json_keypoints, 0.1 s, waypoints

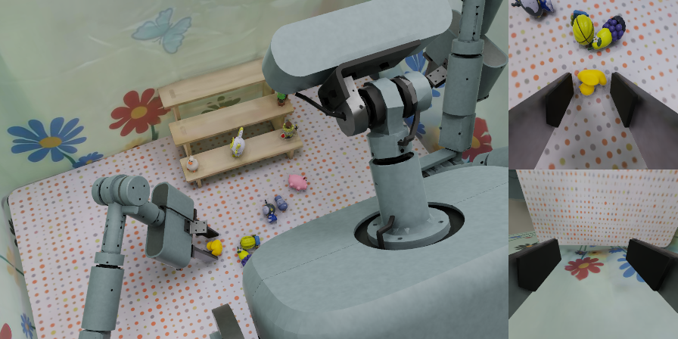R 400 -407 250, -3 -2 -100, 100 5 -4, 88. L 371 129 27, -18 -49 -85, -93 37 -1, 49. Camera -35 187 1004, 48 -20 -85, -37 -93 0
{"right": {"points": [404.1, -405.0, 370.2, 346.3, -410.0, 252.2, 453.6, -404.2, 248.4]}, "left": {"points": [392.5, 187.2, 129.7, 338.9, 141.1, 26.9, 402.6, 116.1, 27.7]}}

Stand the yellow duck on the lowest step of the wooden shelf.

{"right": {"points": [404.1, -404.5, 370.2, 346.3, -409.5, 252.1, 453.6, -403.6, 248.3]}, "left": {"points": [393.2, 186.9, 129.1, 338.9, 142.0, 26.1, 402.5, 115.9, 26.8]}}
